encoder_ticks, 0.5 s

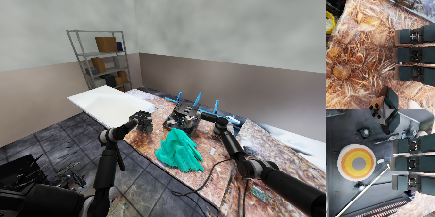R joints 143 -71 -83 -38 87 62 -101, 675 -125 36, 14 -2 -99, -91 -40 -12, 13, tips -113 -72 125, -92 -90 120, -67 -107 121, -44 -124 113. L joints -104 -104 -105 105 1 -46 -152, 604 107 17, -29 2 -96, 88 39 -26, 21, tips -111 71 127, -95 96 123, -71 113 123, -49 132 116. Torso joints 179. Base. Camera 34 1 601, 83 -1 -55, 0 -100 0
3678,1244,1101,1618,3033,2758,902,13,-113,-72,125,-92,-90,120,-67,-107,121,-44,-124,113,863,870,854,3238,2058,1521,324,21,-111,71,127,-95,96,123,-71,113,123,-49,132,116,179,0,0,2048

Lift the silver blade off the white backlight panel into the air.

3677,1243,1102,1618,3033,2758,898,18,-113,-70,126,-95,-93,123,-71,-111,123,-47,-128,115,870,920,858,3239,1974,1497,348,20,-111,71,127,-95,95,123,-71,112,122,-48,131,116,179,0,0,2048
